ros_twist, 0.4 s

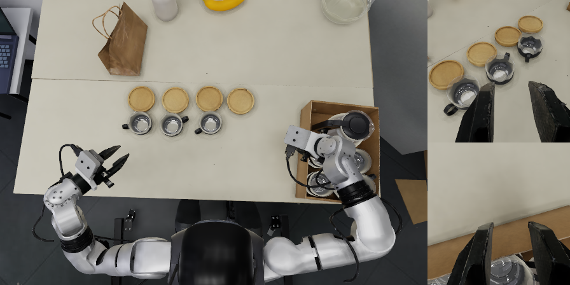R 284 -228 137, 25 23 -94, 93 -31 17, 26. L 232 251 213, 69 -58 -43, -64 -77 1, 26. Camera 142 1 896, 18 2 -98, 3 -100 -1

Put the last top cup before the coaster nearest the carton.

right_twist: {linear: {x: -0.066, y: -0.119, z: 0.023}, angular: {x: -0.30, y: 0.09, z: 0.36}}
right_gripper: {position: 0.027}
left_twist: {linear: {x: 0.000, y: 0.000, z: 0.000}, angular: {x: 0.00, y: 0.00, z: 0.00}}
left_gripper: {position: 0.027}
